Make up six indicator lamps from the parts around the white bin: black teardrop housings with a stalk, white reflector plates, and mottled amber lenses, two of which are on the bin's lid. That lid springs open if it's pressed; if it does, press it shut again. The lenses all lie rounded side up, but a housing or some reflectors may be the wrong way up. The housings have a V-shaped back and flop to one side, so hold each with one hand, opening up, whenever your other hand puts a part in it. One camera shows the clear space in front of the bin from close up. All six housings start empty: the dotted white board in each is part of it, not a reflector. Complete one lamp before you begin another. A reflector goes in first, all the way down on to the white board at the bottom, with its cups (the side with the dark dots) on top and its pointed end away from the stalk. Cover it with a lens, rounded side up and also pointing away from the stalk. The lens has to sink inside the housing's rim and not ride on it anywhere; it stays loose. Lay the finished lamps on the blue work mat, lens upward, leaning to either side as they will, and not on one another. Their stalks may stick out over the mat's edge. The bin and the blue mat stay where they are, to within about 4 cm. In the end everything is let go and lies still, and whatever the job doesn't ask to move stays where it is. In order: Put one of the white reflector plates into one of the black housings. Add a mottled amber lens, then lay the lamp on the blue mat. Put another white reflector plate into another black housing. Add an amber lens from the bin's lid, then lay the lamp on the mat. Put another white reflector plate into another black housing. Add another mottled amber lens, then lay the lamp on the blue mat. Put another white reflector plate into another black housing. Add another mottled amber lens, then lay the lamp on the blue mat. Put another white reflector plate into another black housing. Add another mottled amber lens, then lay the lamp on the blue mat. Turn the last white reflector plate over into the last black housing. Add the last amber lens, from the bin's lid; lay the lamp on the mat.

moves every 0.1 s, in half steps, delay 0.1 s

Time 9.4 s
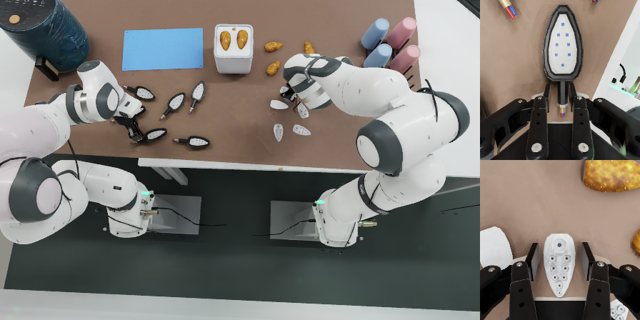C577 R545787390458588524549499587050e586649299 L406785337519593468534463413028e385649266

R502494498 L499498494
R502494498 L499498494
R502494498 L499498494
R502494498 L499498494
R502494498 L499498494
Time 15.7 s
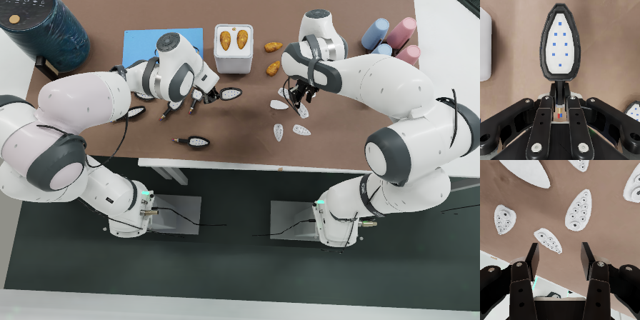C577 R560770366507593464587512548050e590647293 L480767374531595502506500400014e399647291

R520558499492524473500 L558522523499500494490
R507546503496512487500 L543520513499500494490
R501532504499508492500 L535520506
R497518509503506495500 L533522503
R496510511504504497500 L531522501
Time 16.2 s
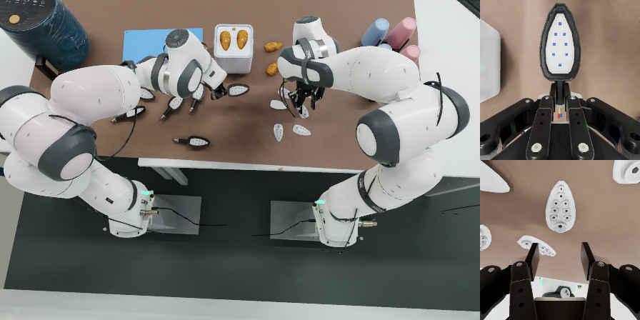C577 R564778364516588455593502536050e587650303 L485767378532595502505501400014e402648296

R496506511506504499500 L531522501497498494490
R495506509 L527522502
R495506509 L519518505
R495506507 L511512504
R497506505 L505502503
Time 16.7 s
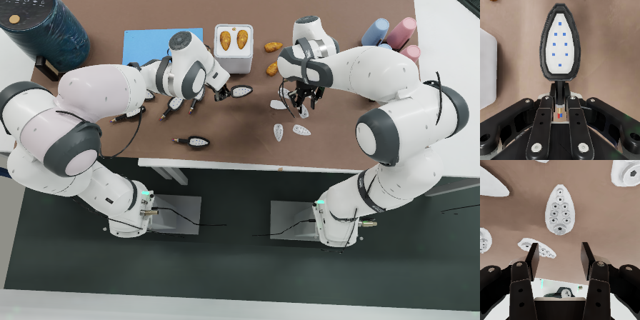C577 R564778364516588456594501535050e587650303 L488770378534594502505500400014e404648299

R500506502
R502504500 L498492498
R502504498 L495494497
R502504498 L495494495
R501504496 L495496495
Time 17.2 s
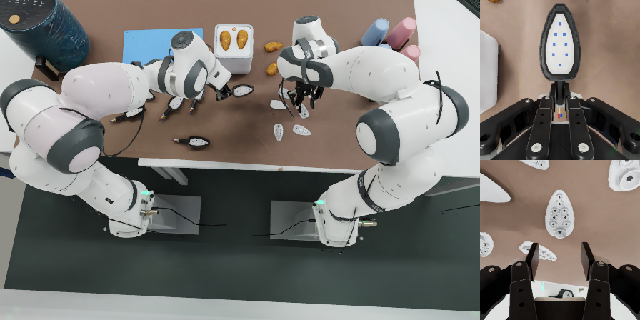C577 R564778365515589457594500534050e587650303 L490771379534594501505499400014e406649300

R501502496 L495496495
L495496495
L495496495
L495496495
L495496495
L493496495
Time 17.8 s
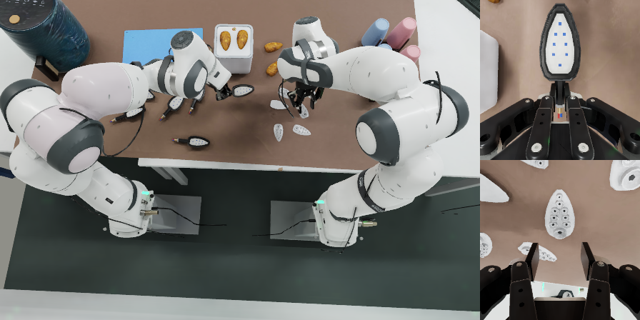C577 R564779365515589457594500534050e587650304 L490771379534594501505500400014e406649300

L493498495
L495500495
L495500497
hold
hold
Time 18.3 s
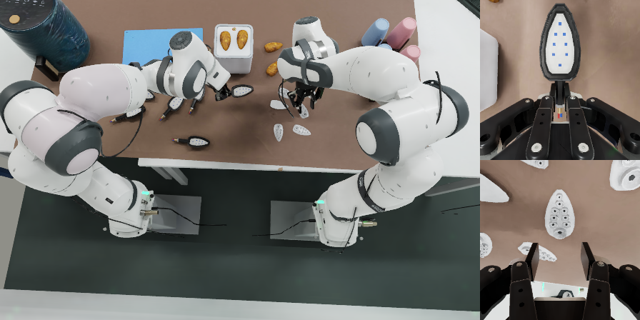C577 R564779365515589457594500534050e587650304 L489770378534594502505500400014e405649299

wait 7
R500512500
R500526500
R500534498
R500538498
R498536498
R498532500
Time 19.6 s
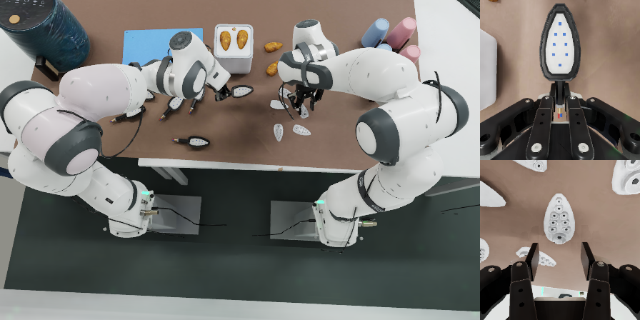C577 R564782364515590458594500534050e587650304 L489770378534594501505500400014e405649299

R496526503
R497522505
R497520505
R497518505
R497516505
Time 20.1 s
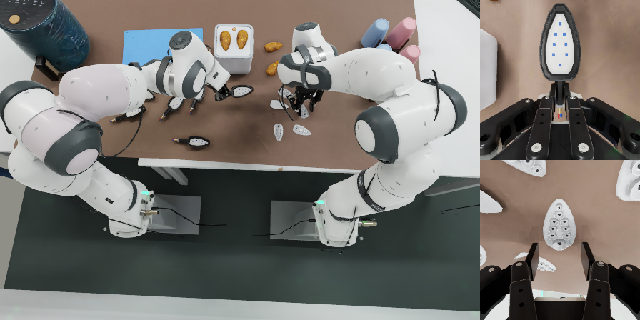C577 R564784364515590458594500535050e587651305 L489770378534594501505500400014e405649299

R497516505
R497516505
R497514505
R497510505
R497504505
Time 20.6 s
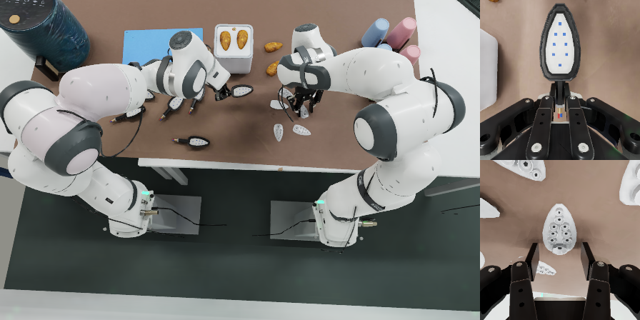C577 R564786364515589458594500534050e587651306 L489770378534594501505499400014e405649299

R497498507
R497496505
R498496502
hold
R502496498
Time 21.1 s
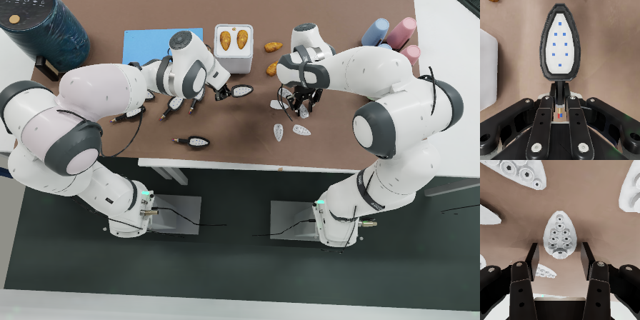C577 R564786365515589458594500534050e586652308 L489770378534594501505499400014e405649299

R501498496
R501498496
R501498496
R502498498
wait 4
R500498500500500500460
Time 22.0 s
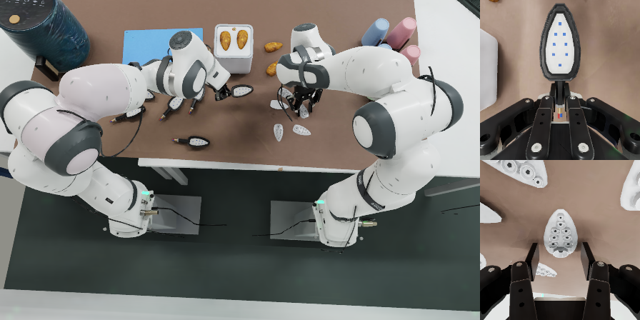C577 R564786365515589457594500534050e586652308 L489770378534594501505499400014e405649299

R500498500500500500460
R502498500500500500460
R502500500500500500468
R502500500500500500468
R502500500500500500468
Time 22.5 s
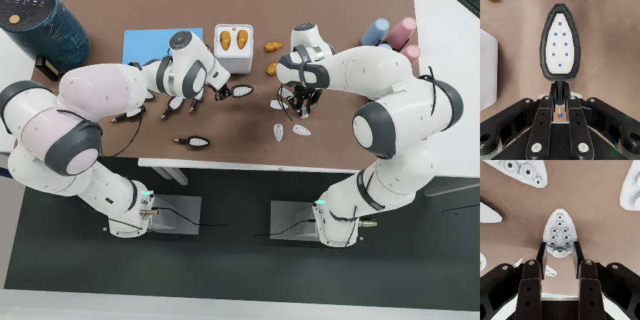C577 R564786365516589457594500534032e586652307 L489770378534594501505499400014e405649299

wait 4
R500474500
R500446498
R488408504504512499490
R477380508510524500490
R451388512520556499490
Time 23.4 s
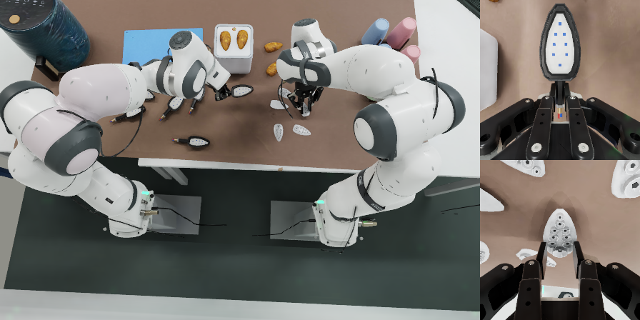C577 R564780366516589456595498532032e587651305 L489770378534594501505499400014e405649299

R427408514529584501490
R413434516529602503490
R408450517527610504490
R408460519521614507490
R408464517518618509490
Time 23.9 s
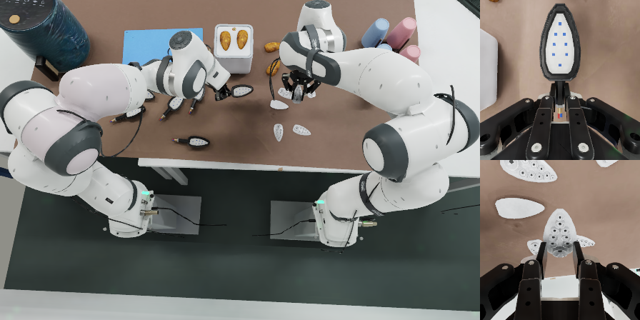C577 R551764371498594467597494478032e589647294 L489770378534594501505499400014e405649299

R410462517510618514490
R412460517507618517490
R414456518501618520490
R414456520498618523490
R418460518494610523490
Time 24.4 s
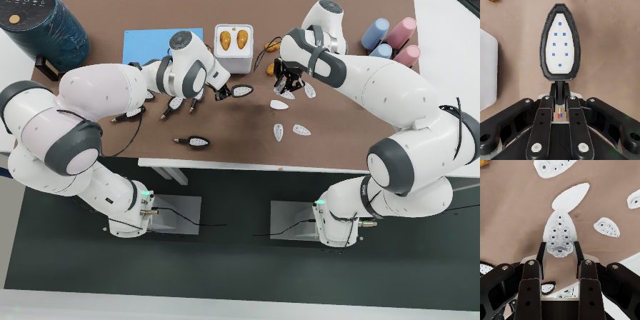C577 R533757377472594482556501417032e590646287 L489770378534594501505499400014e405649299

R423468515490600524490
R438488506493570519490
R449506500496546513490
R467512497501526508490
R475514498503516506490
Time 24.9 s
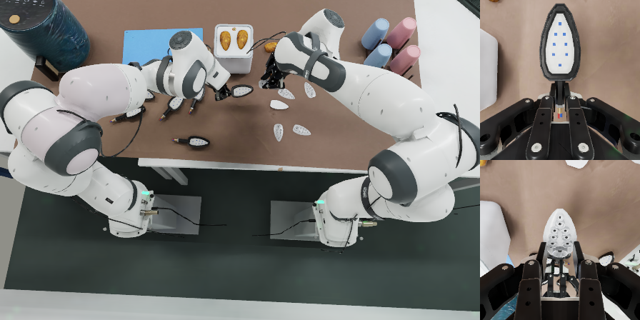C577 R520754380457590494512499401032e590646283 L489770378534594501505499400014e405649299

R486510500503510506490
R492506501503508504490
R494504503503508504490
R495504505503506504490
R495504505503506504490
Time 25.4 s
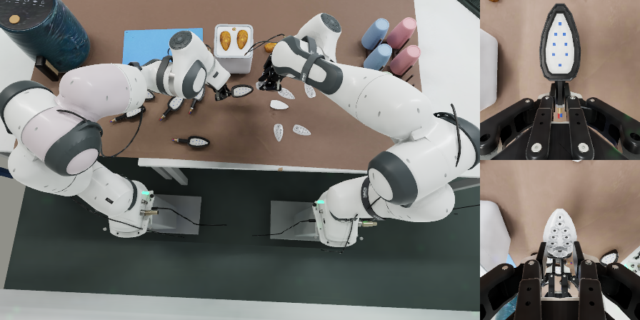C577 R518755380456590495508498400032e589646283 L489770378534594501505499400014e405649299

R495504505503506504490
R496504503503506504490
R498504500
hold
hold
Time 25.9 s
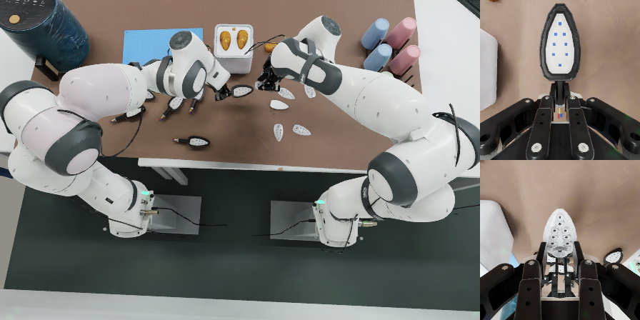C577 R517755380454589497505499400032e589646283 L489770378534594501505499400014e405649299

R502496502
R502496502
R502496502
R502496502
R502496502
R502496500
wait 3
R489496498501498492490
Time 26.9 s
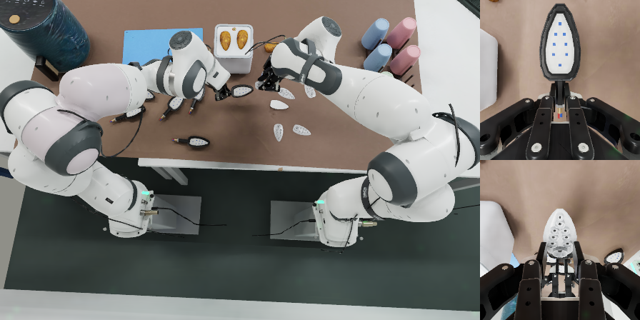C577 R517756380454589498505500400032e589646283 L489770378534594501505499400014e405649299

R479494497501498484490
R467494497502500473490
R459494499500502465490
R454496503500504464490
R450498506500504462490
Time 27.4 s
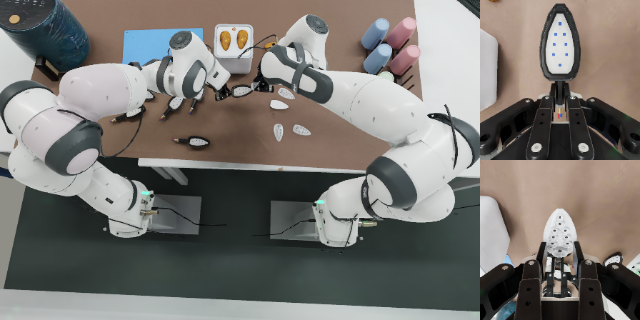C577 R513754378464593499506501400032e588646282 L489770378534594501505499400014e405649299

R447512511497502468490
R441524514495502472490
R440540516495502483490
R438552516494504489490
R452554516495502493490
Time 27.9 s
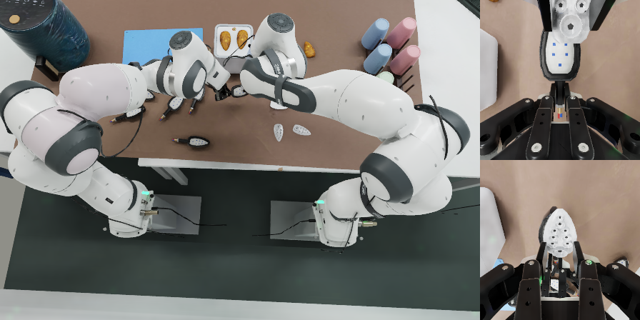C577 R504754377479598500506502400032e585647286 L489770378534594501505499400014e405649299

R462552518497502494490
R474542516
R480534515
R484524513
R486518510
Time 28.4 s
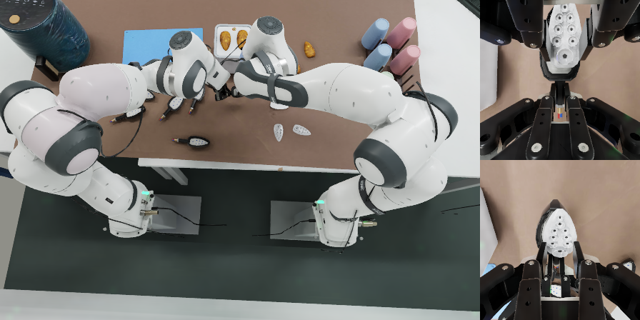C577 R499761377481598497506499400032e582648294 L489770378534594501505499400014e405649299

R487514510
R487514510
R487514510503504495490
R487514510503504495490
R489514508
R493510507
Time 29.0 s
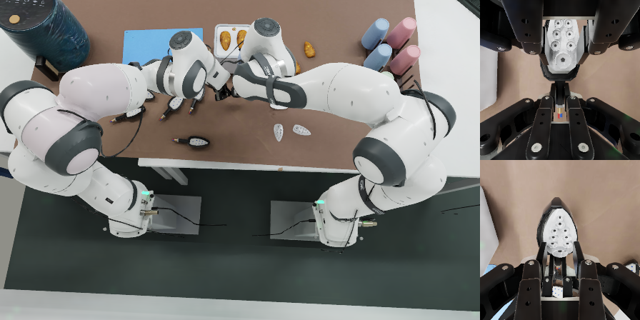C577 R498762378482598499505500400032e582648295 L489770378534594501505499400014e405649299

R499506508
R503502508
R503498504
R502496500
R501496496
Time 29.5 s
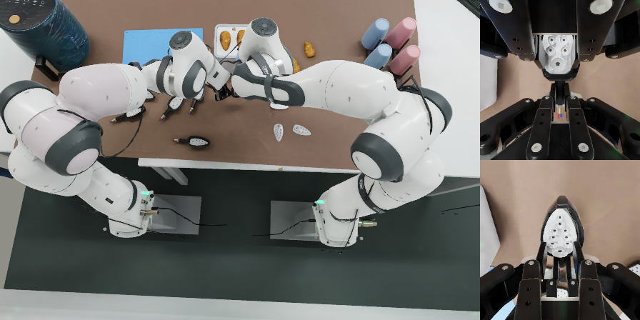C577 R497763379482598499504500400032e581649297 L489770378534594501505499400014e405649299

R501498496
R504498497
R504498497
R504498497
R504498497
R504498497
R504498497
R504498497
R502498498
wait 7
R502502498
hold
hold
hold
hold
R502500498
R501500496
R501500496
hold
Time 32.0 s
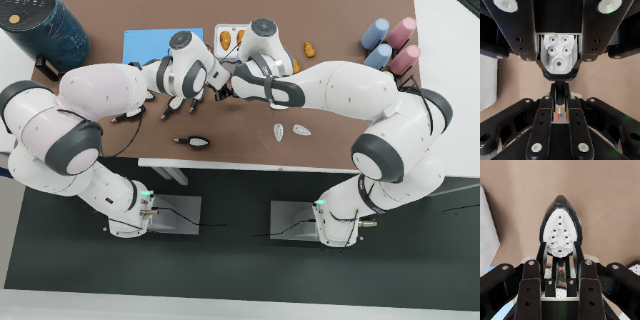C577 R497763379483598499505500400032e581649297 L489770378534594501505499400014e405649299

hold
hold
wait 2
R498500500498500500514
R498500500498500500513
R500500500498500500513
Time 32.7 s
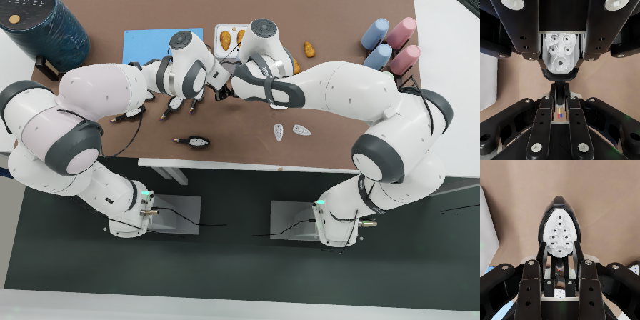C577 R497763378483599499505500400035e581649297 L489770378534594501505499400014e405649299

R498498500498500500507
hold
hold
R503476504
R507452503
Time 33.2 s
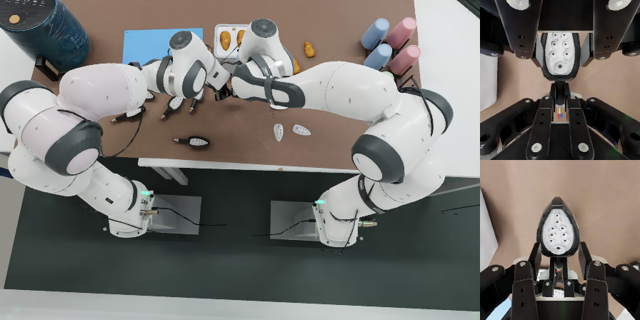C577 R498763378483599499505499400045e581649297 L489770378534594501505499400014e405649299

R548432510498494502512
R590418518498488502512
R622456539497462507511
R635500555495440509500
R623546571492424513500
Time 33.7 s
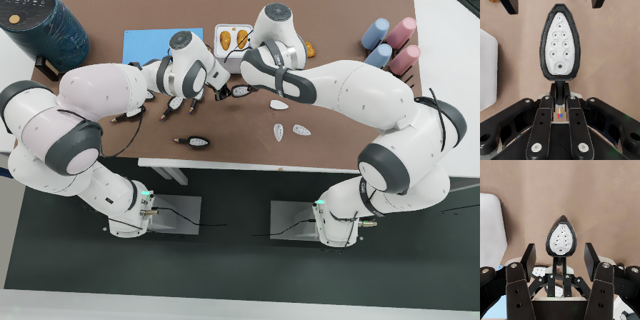C577 R510753381484599496515498401057e584647292 L489770378534594501505499400014e405649299

R607574584490418516500
R574586605489414518500
R545588626487414520500
R523588638487420520500
R513592642489426520500
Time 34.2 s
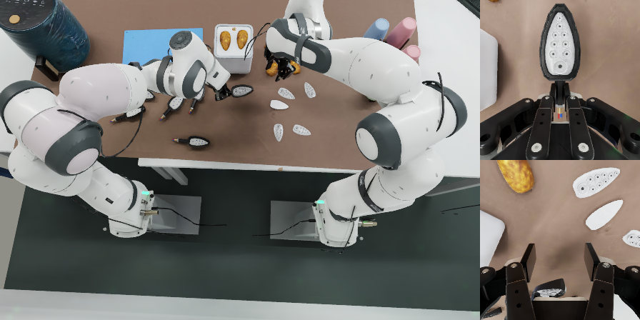C577 R530762395482597483561497421057e586651304 L489770378534594501505499400014e405649299

R506592610492446513500
R501586579493464509500
R498566547497480505500
R498546527498488502500
R501526516500490502500
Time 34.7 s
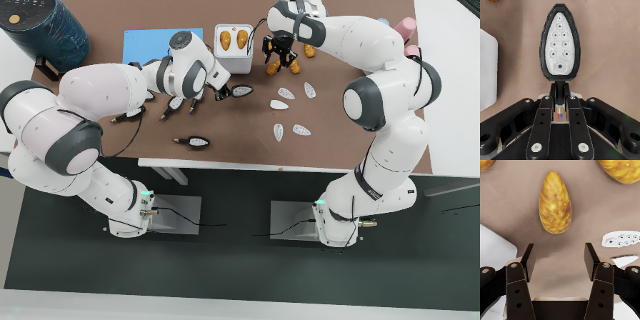C577 R531776409481595474579499439057e586662326 L489770378534594501505499400014e405649299

R502516512500492502500
R502514512502492502500
R502516512500492502500
R504516510500492500500
R504516510500494500500
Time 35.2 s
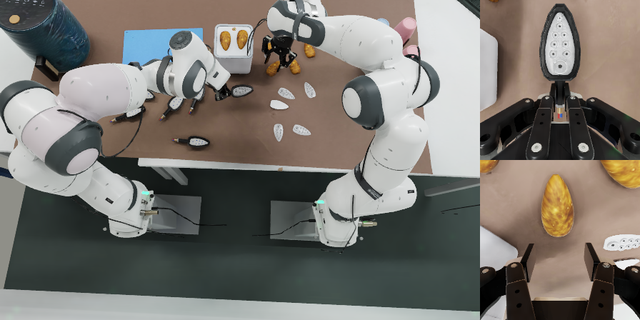C577 R531776410481594473580500440057e586663327 L489770378534594501505499400014e405649299

R502516510
R502514510
R501510508
R501504504
hold
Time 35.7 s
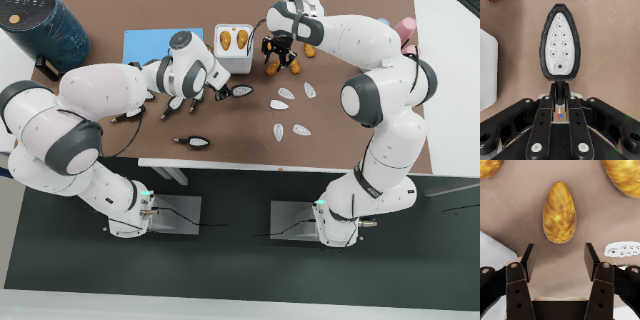C577 R531778411481594473582500442057e585664329 L489770378534594501505499400014e405649299

R502496500
R502496498
R502496498
R502498498
R502498498
R502498498
R502498498
R502498498
R502498498
R502512498
R501526496
R501534496
R500542498
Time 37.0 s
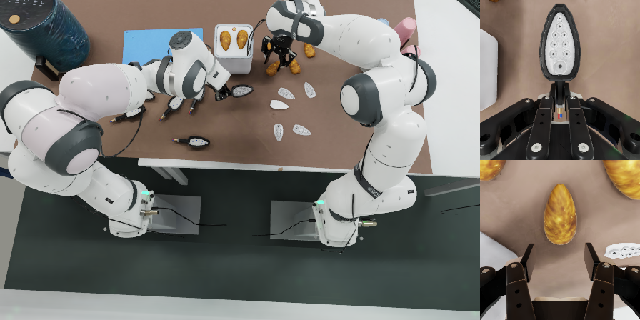C577 R531779411481594472582499442057e585665330 L489770378534594501505500400014e405649299

R498540500
R497536505
R497530505
R497524505
R497520505
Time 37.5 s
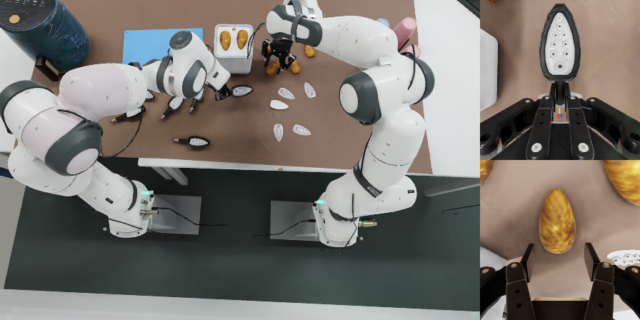C577 R531783410482594471582498442057e585666331 L489770378534594501505500400014e405649299

R497520505
R497518505
R498516502
R498512502
R498510502
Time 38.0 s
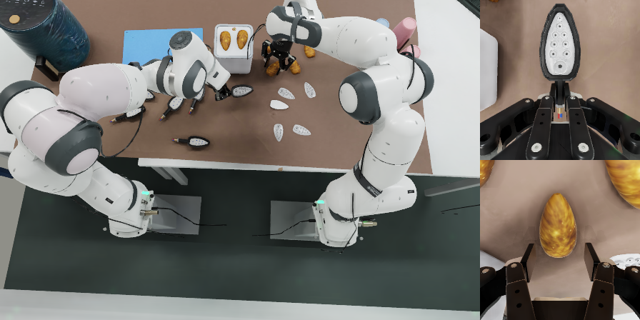C577 R531784411481594472581499442057e585667332 L489770378534594501505500400014e405649299

R498508500
R498506500
R498504500
hold
hold
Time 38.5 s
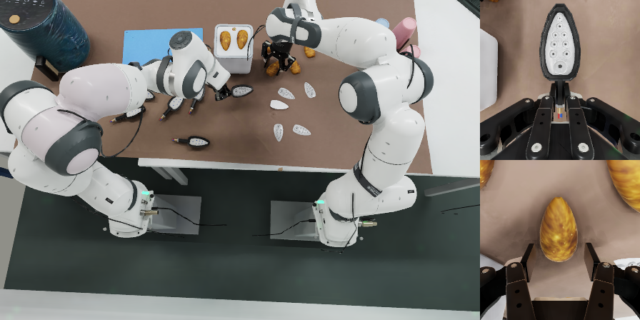C577 R531786411481594473581500442057e585667332 L489770378534594501505500400014e405649299

hold
hold
hold
hold
hold
R500498500500500500460
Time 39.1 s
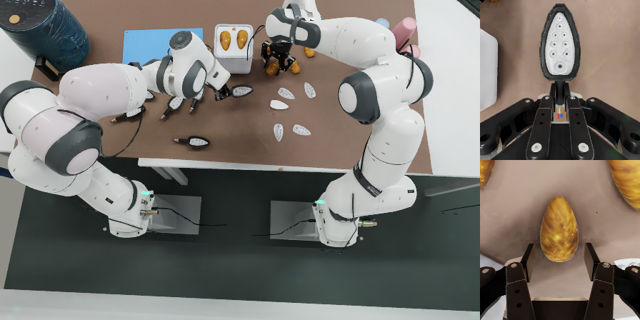C577 R531786411481594473582500442057e585667332 L489770378534594501505500400014e405649299

R500498500500500500460
R498498500500500500460
R498498500500500500460
R500498500500500500460
R500498500500500500460
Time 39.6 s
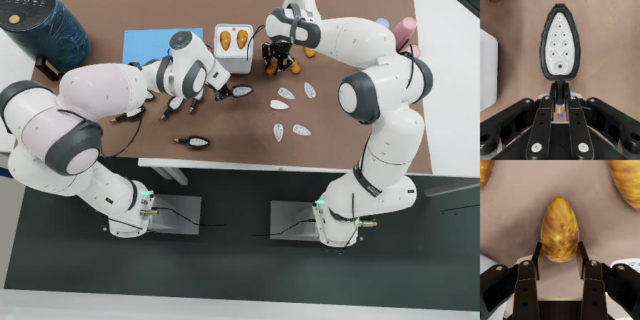C577 R531786411481594473582500442040e585667332 L489770378534594501505500400014e405649299

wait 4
R500476500
R500452500
R496412488500508500490
R496378474500516500490
R486374441500540498490
R479384410502562500490
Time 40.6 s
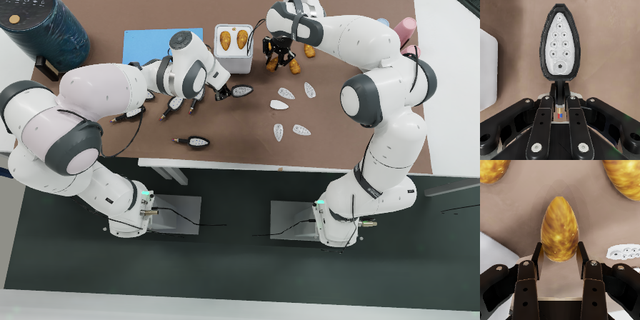C577 R531779412481595475581500441040e585664329 L489770378534594501505500400014e405649299

R474406381500580500490
R478422364500588500490
R481430357498592502490
R483432359499594504490
R484446375499584506490
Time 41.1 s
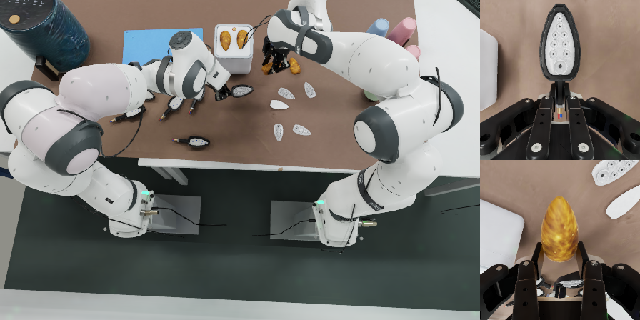C577 R524760398472595485548500412040e586651306 L489770378534594501505500400014e405649299

R482460389499574506490
R481484422499552506490
R477504449499534504490
R481514473499520504490
R482516487497514505490
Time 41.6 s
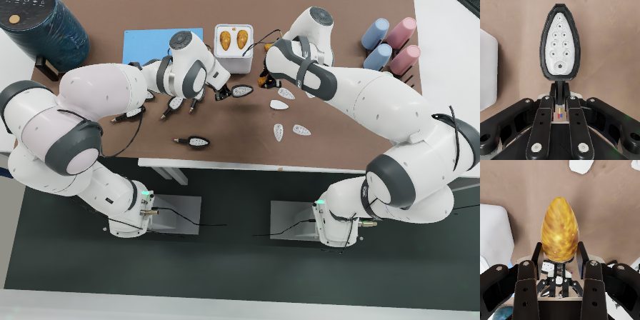C577 R519753381467594498510501401040e588646282 L489770378534594501505500400014e405649299

R487510492497510505490
R489506496496508503490
R489504496498508502490
R489504496498508502490
R489504496498508502490
R491504495496506503490
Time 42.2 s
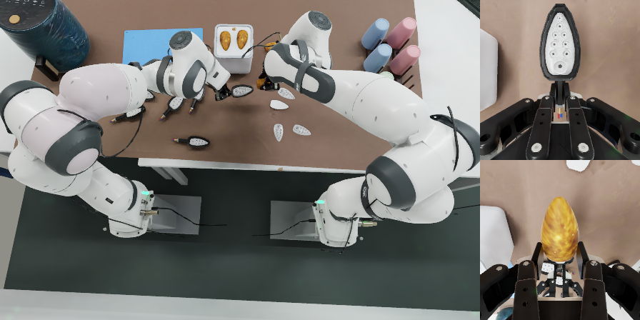C577 R518754380466594499508501400040e588646281 L489770378534594501505500400014e405649299

R493504495498506502490
R496504499
hold
hold
hold
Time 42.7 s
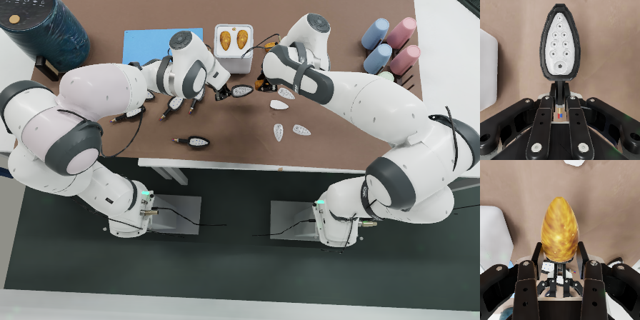C577 R517755379466594499505501400040e588646281 L489770378534594501505500400014e405649299

hold
hold
hold
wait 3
R488498500499498494490
R475498498500498486490
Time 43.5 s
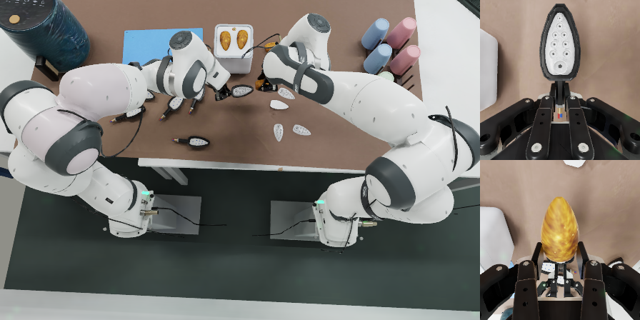C577 R517755380466594499505501400040e588646281 L489770378534594501505500400014e405649299

R462500500500498476490
R454500503501498467490
R448500506500500464490
R449502508500500464490
R447508511499500470490
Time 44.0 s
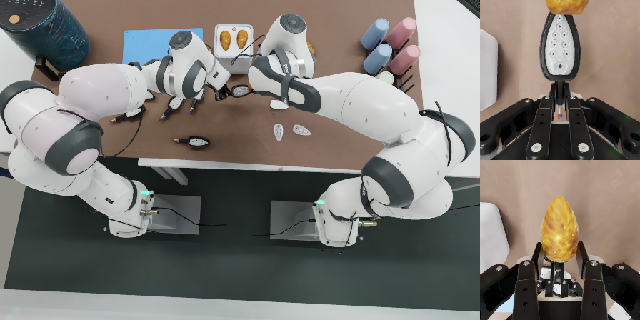C577 R510755378480598501505502400040e585646284 L489770378534594501505500400014e405649299

R443516511498498474490
R443528511497498482490
R441538512498498488490
R455540511499498492490
R467540511499498492490
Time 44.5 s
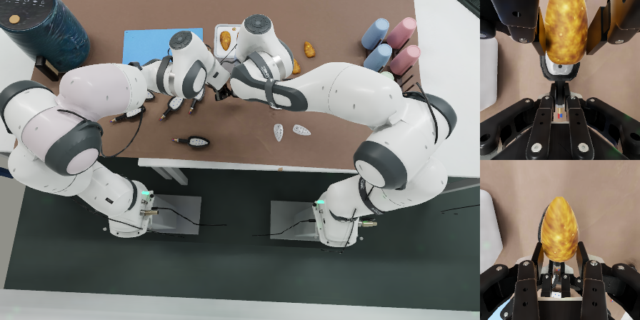C577 R499759377491600500505501400040e582648294 L489770378534594501505500400014e405649299

R482530511
R488524512
R492514511
R496506511503500495490
R495502509505500495490
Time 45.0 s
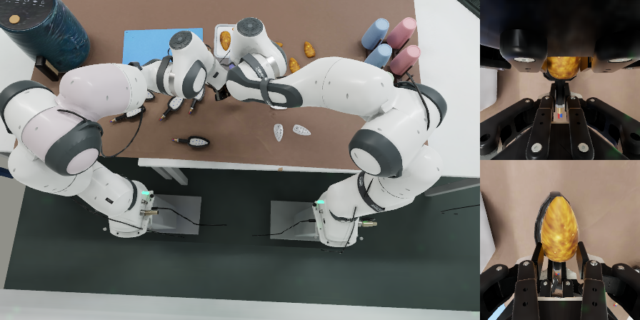C577 R497764378492600498505499400040e580650300 L489770378534594501505500400014e405649299

R497502509505500495490
R497502509505498495490
R499502508503498495490
R499502508
R499502508
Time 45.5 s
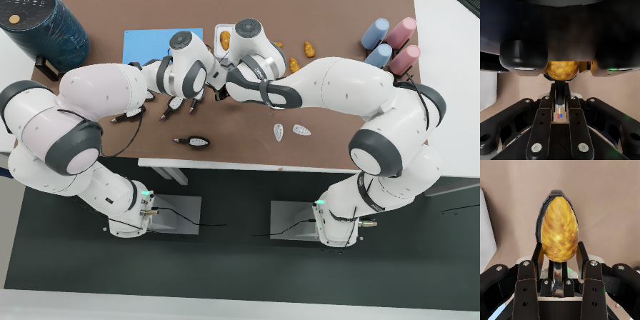C577 R496764378493600500505500400040e580650300 L489770378534594501505499400014e405649299

R501502506
R501502504
hold
hold
hold
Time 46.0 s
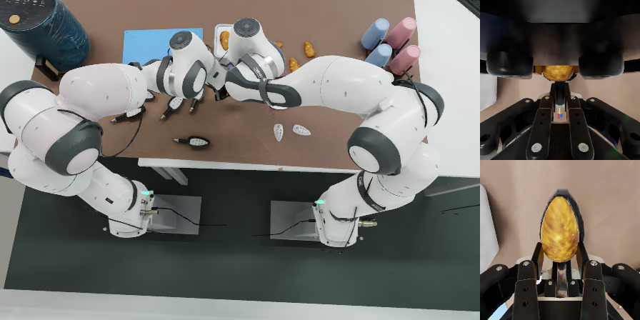C577 R496764379494600500505500400040e580651301 L489770378534594501505499400014e405649299

R504498497
R504498497
R504498497
R504498497
R502498498
hold
R502498498500500500515
R502498498502500500515
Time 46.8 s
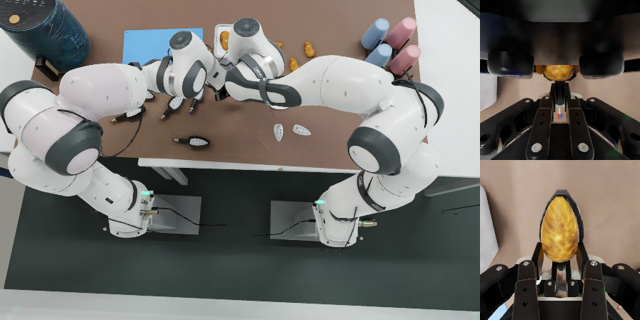C577 R496764379494600500505500400040e579651301 L489770378534594501505499400014e405649299

R502498498502500500515
R502498498502500500509
hold
hold
R500478500
